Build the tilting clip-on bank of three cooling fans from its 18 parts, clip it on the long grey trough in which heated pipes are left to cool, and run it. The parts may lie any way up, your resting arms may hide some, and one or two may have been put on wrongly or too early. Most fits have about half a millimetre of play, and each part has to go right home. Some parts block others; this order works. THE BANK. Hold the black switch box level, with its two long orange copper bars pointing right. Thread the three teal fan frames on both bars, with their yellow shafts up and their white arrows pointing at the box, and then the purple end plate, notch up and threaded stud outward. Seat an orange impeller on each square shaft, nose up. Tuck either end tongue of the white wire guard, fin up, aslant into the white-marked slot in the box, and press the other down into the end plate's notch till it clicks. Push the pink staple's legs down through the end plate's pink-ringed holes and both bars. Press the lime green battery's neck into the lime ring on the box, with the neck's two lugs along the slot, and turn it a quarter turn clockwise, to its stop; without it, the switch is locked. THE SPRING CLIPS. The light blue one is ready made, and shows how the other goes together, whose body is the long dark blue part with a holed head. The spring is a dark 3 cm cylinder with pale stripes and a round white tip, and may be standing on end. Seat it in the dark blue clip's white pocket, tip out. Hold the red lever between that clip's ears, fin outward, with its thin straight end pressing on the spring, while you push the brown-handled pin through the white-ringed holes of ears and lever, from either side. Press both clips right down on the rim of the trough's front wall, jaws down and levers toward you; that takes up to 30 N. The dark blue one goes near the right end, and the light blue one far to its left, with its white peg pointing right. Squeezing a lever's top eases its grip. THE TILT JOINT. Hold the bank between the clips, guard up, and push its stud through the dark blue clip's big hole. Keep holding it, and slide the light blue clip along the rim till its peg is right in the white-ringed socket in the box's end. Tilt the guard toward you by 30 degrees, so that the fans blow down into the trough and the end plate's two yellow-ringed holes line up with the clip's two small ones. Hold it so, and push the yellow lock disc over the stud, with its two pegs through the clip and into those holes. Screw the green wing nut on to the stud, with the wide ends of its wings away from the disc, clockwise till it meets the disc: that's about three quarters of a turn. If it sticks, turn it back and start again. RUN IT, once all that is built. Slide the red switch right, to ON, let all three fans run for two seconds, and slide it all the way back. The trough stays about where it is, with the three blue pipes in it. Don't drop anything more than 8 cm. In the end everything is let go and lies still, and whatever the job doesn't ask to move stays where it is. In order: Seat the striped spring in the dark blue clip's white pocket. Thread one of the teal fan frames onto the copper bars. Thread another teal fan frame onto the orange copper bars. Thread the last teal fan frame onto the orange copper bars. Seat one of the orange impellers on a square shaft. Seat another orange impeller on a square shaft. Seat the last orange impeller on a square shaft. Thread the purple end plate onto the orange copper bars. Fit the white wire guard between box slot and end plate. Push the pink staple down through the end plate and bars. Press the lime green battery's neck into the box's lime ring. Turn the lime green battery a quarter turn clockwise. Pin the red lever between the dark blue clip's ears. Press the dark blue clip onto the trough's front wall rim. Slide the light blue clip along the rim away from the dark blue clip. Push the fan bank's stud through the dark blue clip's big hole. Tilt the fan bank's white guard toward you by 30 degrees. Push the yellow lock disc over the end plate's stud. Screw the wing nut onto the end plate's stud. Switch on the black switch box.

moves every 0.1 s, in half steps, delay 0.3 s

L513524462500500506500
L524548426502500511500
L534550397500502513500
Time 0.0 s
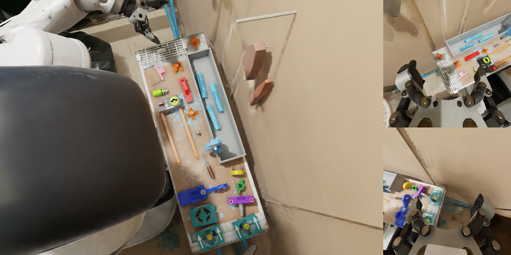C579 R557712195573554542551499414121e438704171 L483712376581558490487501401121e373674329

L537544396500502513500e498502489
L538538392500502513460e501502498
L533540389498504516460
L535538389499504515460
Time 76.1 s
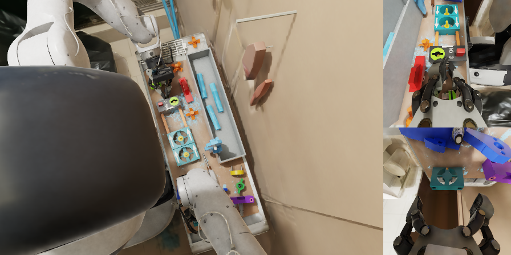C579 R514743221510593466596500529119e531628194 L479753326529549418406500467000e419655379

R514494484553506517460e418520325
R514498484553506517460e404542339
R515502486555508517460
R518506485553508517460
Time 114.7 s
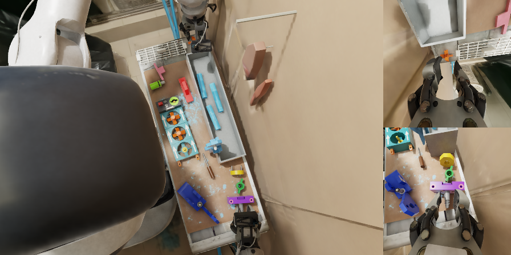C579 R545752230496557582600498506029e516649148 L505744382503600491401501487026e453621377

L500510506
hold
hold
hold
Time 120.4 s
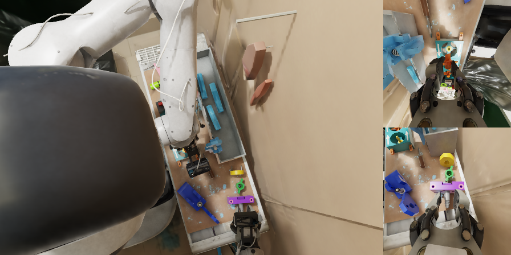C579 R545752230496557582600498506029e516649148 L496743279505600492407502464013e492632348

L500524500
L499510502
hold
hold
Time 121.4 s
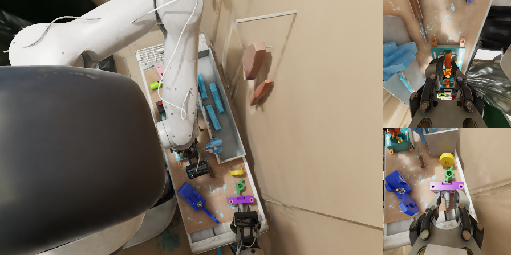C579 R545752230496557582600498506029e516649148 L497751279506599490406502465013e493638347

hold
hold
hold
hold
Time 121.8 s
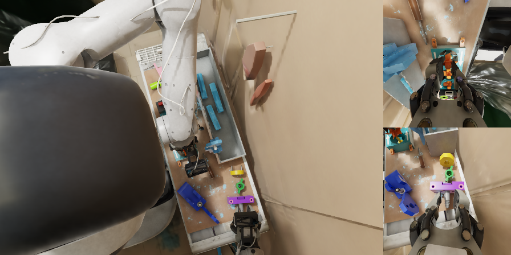C579 R545752230496557582600498506029e516649148 L497751279506599487405502468013e492638348

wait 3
L500504500
L498508499501498498490
L498510499
L498512499
L500512500
L500512500
L500508500
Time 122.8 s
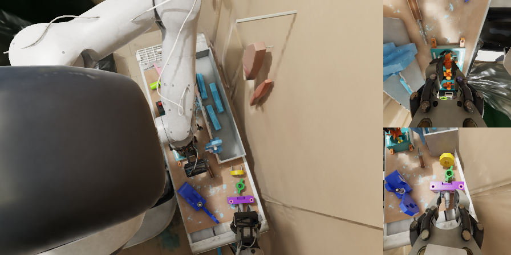C579 R545752230496557582600498506029e516649148 L497753279508599486405503468013e492638348

hold
hold
hold
L500506500
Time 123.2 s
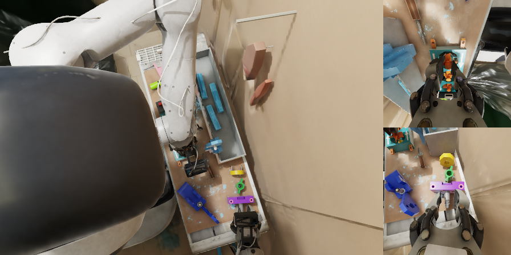C579 R545752230496557582600498506029e516649148 L497754279507599486405503467013e492640348

L500510500
L500512500
L500510500
L500508500
L500506500
hold
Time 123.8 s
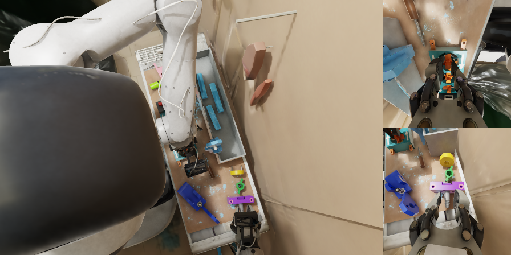C579 R545752230496557582600498506029e516649148 L497756279508599486405503468013e493641347

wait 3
L500500500500500500514
L500500500500500500509
L500500500500500500507
hold
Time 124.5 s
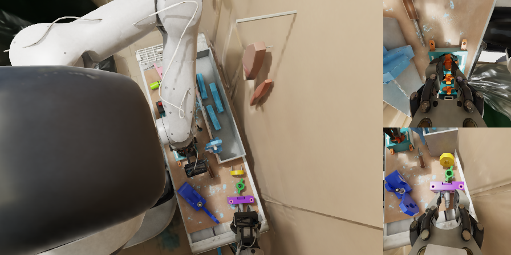C579 R545752230496557582600498506029e516649148 L497756279508599487405503467014e493641347

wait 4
L500470500
L500440500
L495416521489500494500
L487408542478500490500
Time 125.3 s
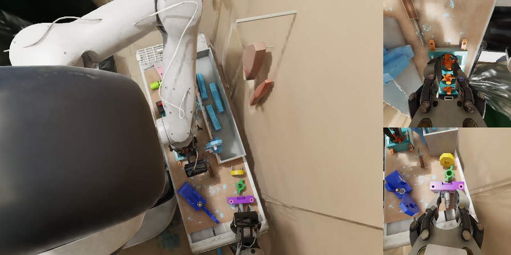C579 R545752230496557582600498506029e516649148 L496756279507599487405503467022e492640348

L473428575466498488478e350456642
L469450593456498487478e288480650
L460478607452494487489
L461492609450492487500
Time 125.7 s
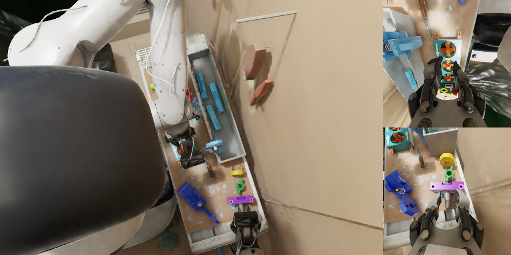C579 R545752230496557582600498506029e516649148 L494738286514595471405504469011e473630364

L462512614452492487500
L469524612454492486500
L471546606458492487500
L470562598461494490500
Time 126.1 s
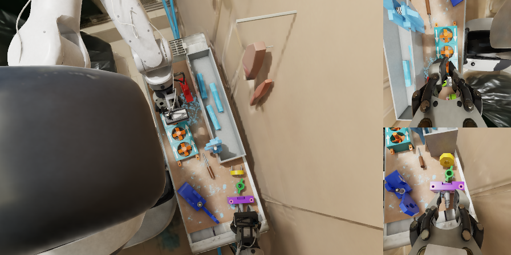C579 R545752230496557582600498506029e516649148 L486735306521576438405502470000e436631382

L466572573473500497500e597530502
L468576548485502501500e580550494
L480562521491502501500
L486552510
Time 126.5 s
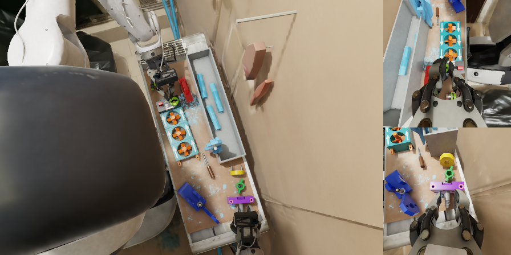C579 R545752230496557582600498506029e516649148 L482744325530553421406502465000e432637382

L492528504
L496510501
hold
hold
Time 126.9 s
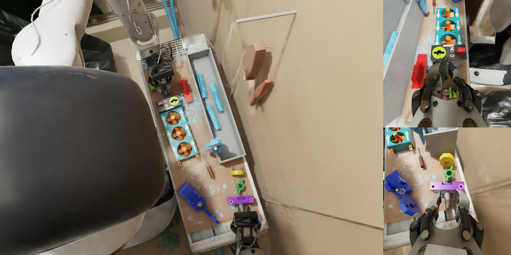C579 R545752230496557582600498506029e516649148 L479753327529550419406500466000e442644381

hold
R500510500 L503500499
R500518500501500503500 L501500496
R499520502 L501498496
R499514502 L499498496
R499510502 L501498496498500499500
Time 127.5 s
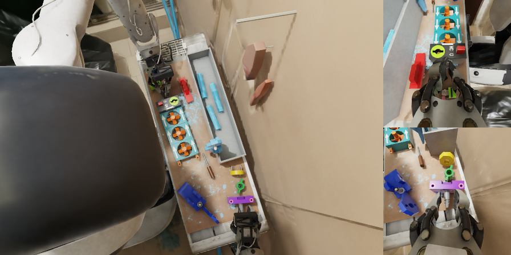C579 R545753230496557582600499506029e517650149 L479754327529550419406500466000e443645381

R501510503 L501500496
R501510503 L501500496
R501510503
R501510503 L499500496
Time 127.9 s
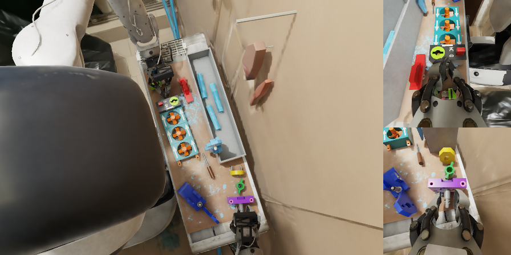C579 R545756230496557582600500506029e518652150 L479753327529550418406500466000e443645381

R499508502 L499500496
R499502502500500500470
R501500503500500500470
R501500503500500500483
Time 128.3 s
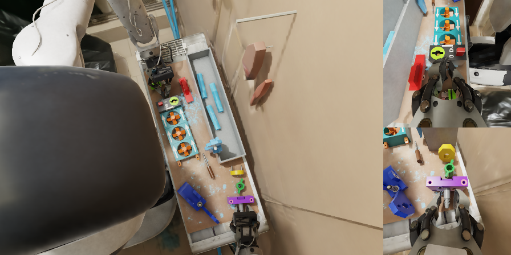C579 R545758230495557582600500506029e518653151 L479753326529550418406500466000e443645381

R501498503500500500485
R501498503500500500485
R502500501500500500485
hold
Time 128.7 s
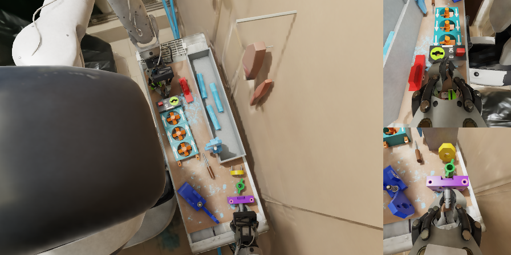C579 R545758230495557582600500506015e518653151 L479753326529549418406500466000e443645381

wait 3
R500480500
R500460500
R477434517501496498490
R450422533501492498490
R424436552502486501490
R415460561502484501490e485496482
R403482565502482501490e497512497
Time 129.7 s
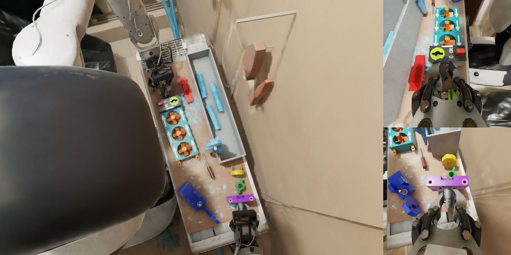C579 R540747233493558581600500509015e516648147 L479753326529549418406500466000e443645381

R402490567502482501490
R401508565500482500490
R402518567502482501490
R413532554501482503490
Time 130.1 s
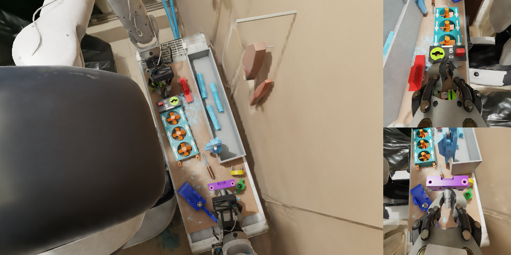C579 R525742244485557580598499519015e514647146 L479753326529549418406500466000e443645381

R430540543501486503490e518546538
R457544525500492500490e509546529
R474544514
R487536506
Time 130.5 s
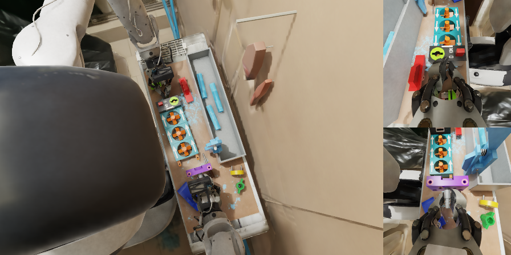C579 R508747256476557579595499530015e520651153 L479753326529549418406500466000e443645381

R493524502
R498520499
R500520500
R497512501
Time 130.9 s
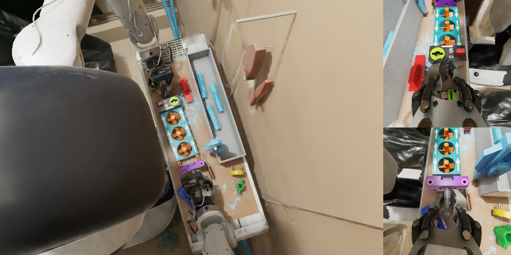C579 R504754259474557578595499532015e521658157 L479753326529549418406500466000e443645381

R497504501
hold
hold
R497504501502498501490
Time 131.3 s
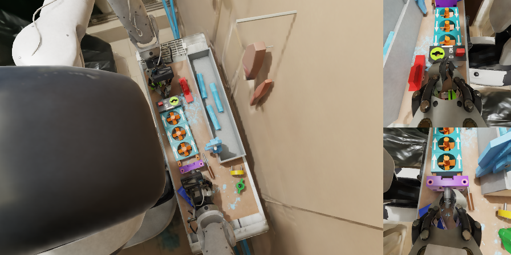C579 R504757258474557578595499532015e521660159 L479753326529549418406500466000e443645381

R495508502
R494508504
R494502511
R497502508
R497502508
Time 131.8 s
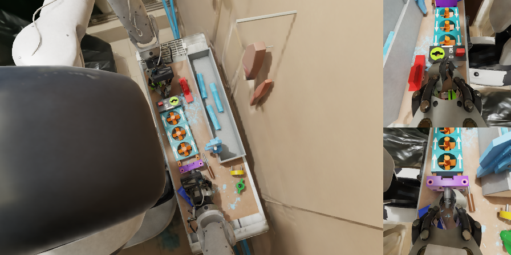C579 R503758259473556578594499533015e521661160 L479753326529549418406500466000e443645381

R497502509
R497502508
hold
hold
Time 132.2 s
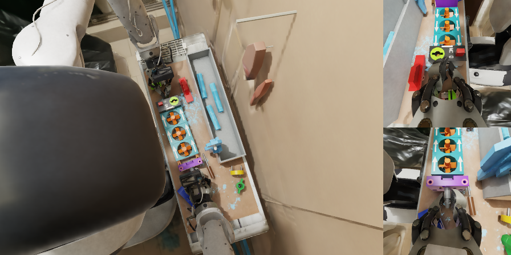C579 R503758261473556578594499533015e522661161 L479753326529549418406500466000e443645381

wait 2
R496500505
R495500509
R494500511
R494500511
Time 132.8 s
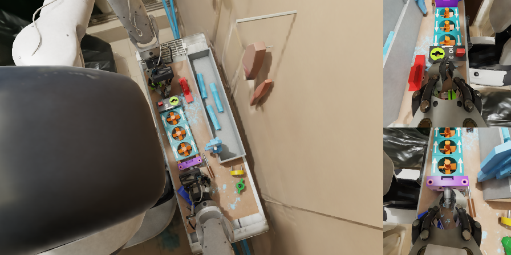C579 R502758262473556578594499533015e522662162 L479753326529549418406500466000e443645381

R494500511
R494500511
R495500507
R497500503
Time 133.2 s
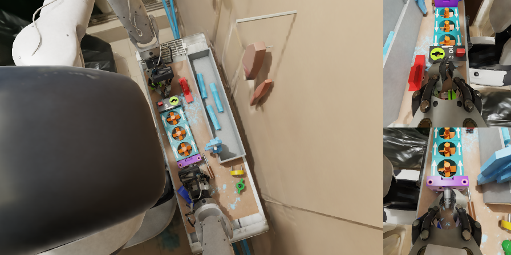C579 R502758264473556578594499533015e522662163 L479753326529549418406500466000e443645381

hold
hold
hold
R498500499499500502514 L499498504
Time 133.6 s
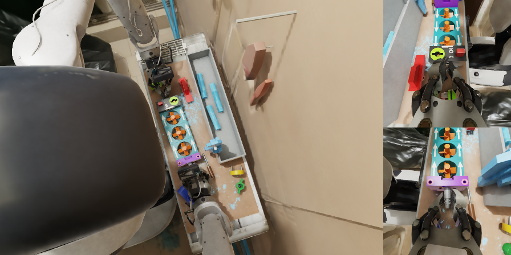C579 R501758265473556578594499533015e523662164 L479753326529549418406500466000e443645381

R498500499499500502511 L497496508
R500500500500500500509 L495470520503496510500
L496446530508490520500
R500464500 L504462548514476532500
R500430500 L507488560520466545500
R504444501 L503498565521462548523e401496491
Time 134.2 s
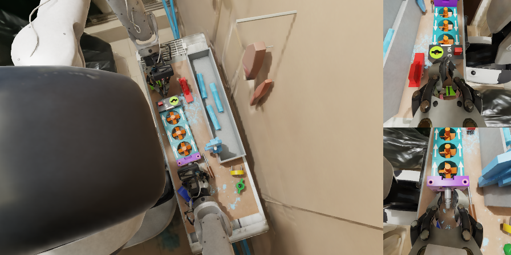C579 R501758265473556578594500533025e523662163 L477750328527553420407494465000e438642382

R508478501 L506494561521460543523
R504498499 L505496563524456540517
L503496563525456538500
L502496562525454536500
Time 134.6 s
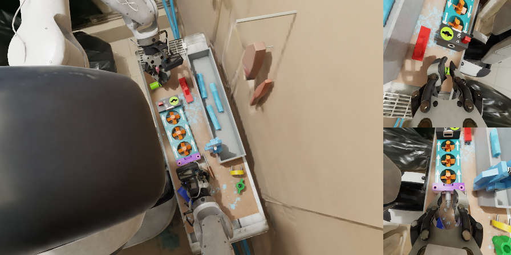C579 R501750265473556578594500533025e522658160 L476749343522576438428469438019e418637381

L502496562526452535500
L498498559527448531500
L498500559528448529500
L497500558529448525500
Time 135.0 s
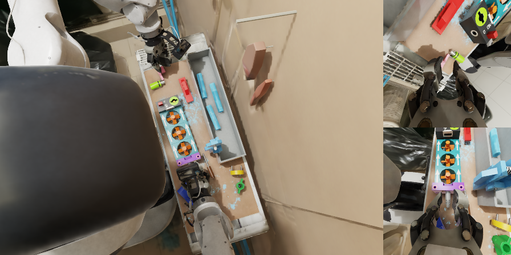C579 R501749265473556578594500533025e522658160 L475750355516590459459468415022e409638379

L498500561531450521500
L497500552528454516500
L499502546526458511500
L500500523513478507500
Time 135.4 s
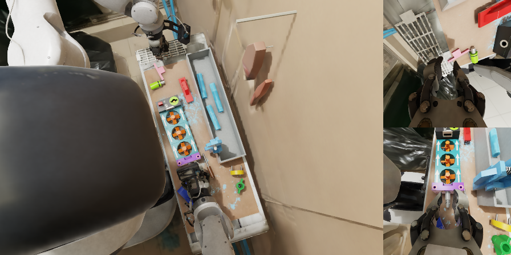C579 R501749265473556578594500533025e522658160 L474750369507599485503485401022e408638379

L502500505e511492504
hold
hold
hold
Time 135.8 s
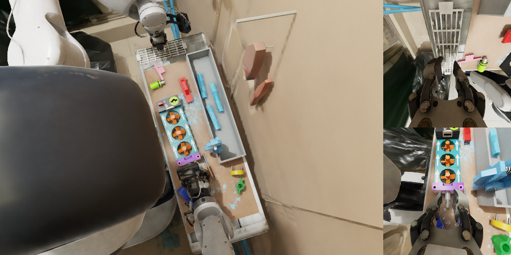C579 R501749265473556578594500533025e522658160 L473750376501600499526499404022e411637380

hold
hold
hold
hold
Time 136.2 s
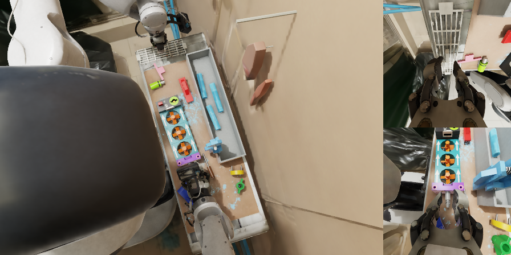C579 R501749265473556578594500533025e522656158 L473751376501600500526499404022e413637380

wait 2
R525478466493512502500 L500520500
R549456433487524502500 L502540501499498502500
R566450415484530498500 L496546501
R569452412484532497500 L496542501
R571454413486534497500e408472406 L494524500499502502478
R569456412488534498500e398486415 L494508500499502502478
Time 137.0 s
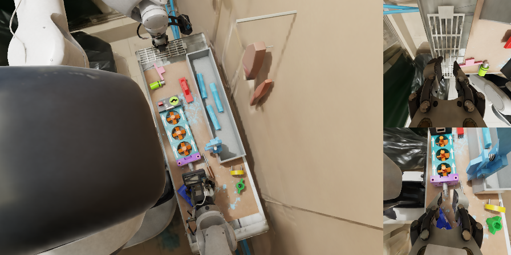C579 R508743254483563576598503520025e515651148 L475756376501600499527499404022e417636381

R571456413488534498500 L496502501502500501489
R573456413489536496500 L496502501502500501492
R566456426493532495500 L496502499499500502492
R554458436495526496500 L496502499499500502491
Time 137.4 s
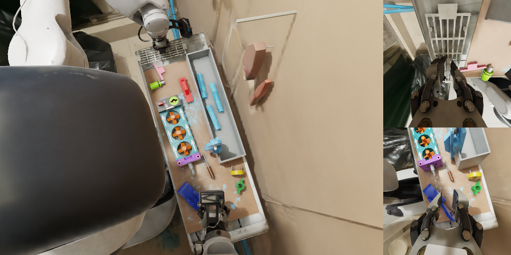C579 R521736236499572570600503498025e498646133 L474759376501600499527499404009e422636382

R542464453495520496500
R532466464497516497500 L496502499
R517480483499508497500 L496502499
R508492494 L496502499
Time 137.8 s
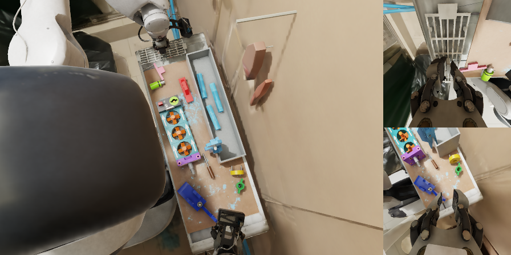C579 R532728222514576564598501479025e483645125 L474759376500600499527499404009e422636382

L496502499
L496502499
L496502499
L496502499
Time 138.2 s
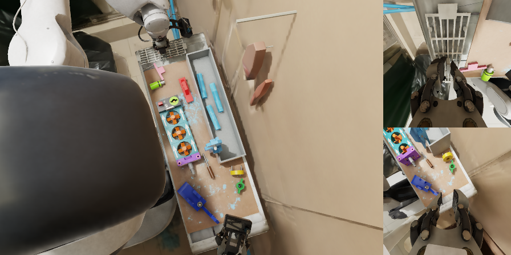C579 R534726220516576563597500475025e479646124 L474759376500600499527499404009e421636382

L496502499
L496502499
L496502499
L496502499
L496502499
L496502499
L496502499
L496482499
L496462499
L507424492499502497491
L512396485499506496491
L524408449498522493491
L531430418498540493491
L528454395498550495491
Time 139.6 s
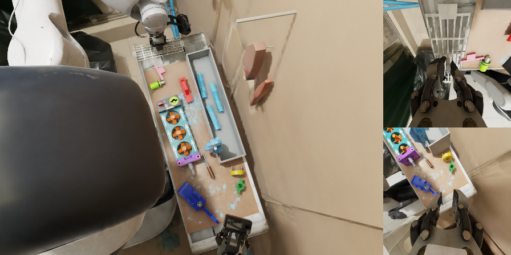C579 R534726220516576563597500475025e479646124 L472746375498600499524500403009e412637380

L527468393498552495491e542484515
L525478388497556497491e564482518
L523486385496556499491
L520492382496556499491
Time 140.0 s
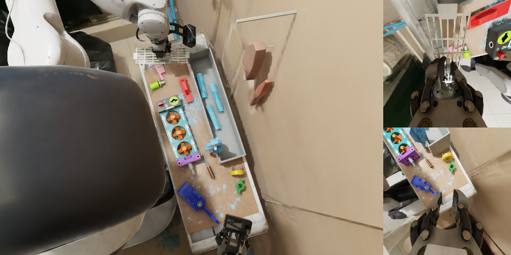C579 R534726220516576563597500475025e479646124 L478736357502600498492498400009e411637380

L522494385498556495491
L522496385498556495491
L522496385497556497491
L523500385498556495491
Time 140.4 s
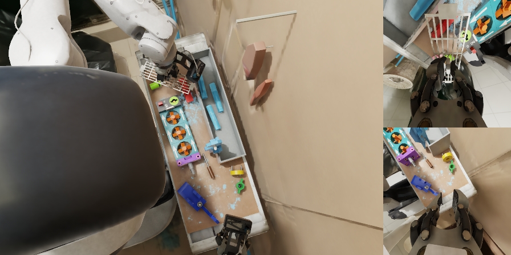C579 R534726220516576563597500475025e479646124 L483734337502600496458497409009e425636382

L525502388498556493491
L521510386499556496491
L524516390499554496491e617540444
L518534413499542496491e586550448
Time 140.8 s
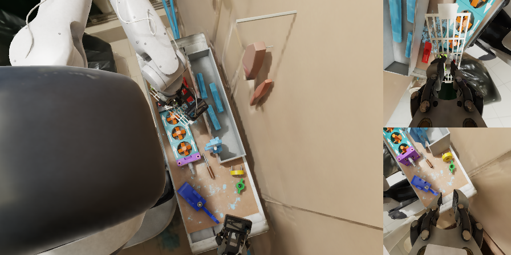C579 R534726220517576563597500475025e479646124 L488734311503600493423498437009e452638378

L512550430497530497491
L504554465500516500491
L500550489
L498544499
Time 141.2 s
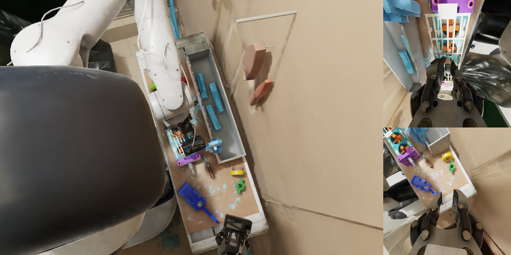C579 R534726220517576563597500475025e479646124 L492740292504599491407501464009e471645370

L498540499
L497522501e494520500
L497508501e492512504
hold
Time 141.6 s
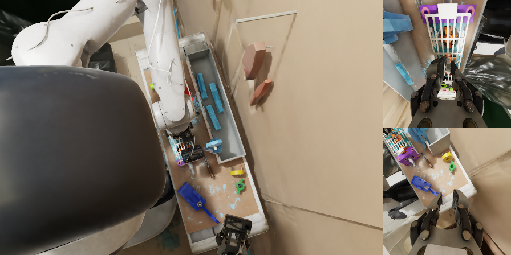C579 R534726220517576563597500475025e479646124 L493749291504600491406501466009e475650366

hold
hold
hold
L501500503
